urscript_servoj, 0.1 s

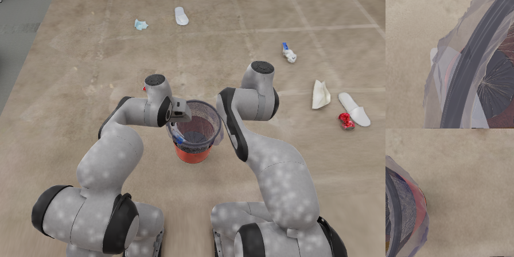R joints 1 -35 -1 -140 2 107 45, 375 -208 436, 4 5 -100, -1 -100 -5, 47. L joints -9 -24 -7 -144 -10 122 37, 395 85 348, 1 -10 -99, -3 -99 10, 9. Camera -140 -13 1188, 52 0 -85, 1 -100 1
servoj([0.0107, -0.6097, -0.0190, -2.4433, 0.0330, 1.8733, 0.7811]) # right
rq_move(102) # right
servoj([-0.1489, -0.4202, -0.1137, -2.5197, -0.1669, 2.1259, 0.6484]) # left
rq_move(224) # left

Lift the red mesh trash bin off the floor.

servoj([0.0226, -0.5063, -0.0385, -2.3564, 0.0692, 1.8477, 0.7573]) # right
rq_move(103) # right
servoj([-0.1593, -0.3414, -0.1534, -2.4448, -0.1680, 2.1269, 0.5713]) # left
rq_move(255) # left
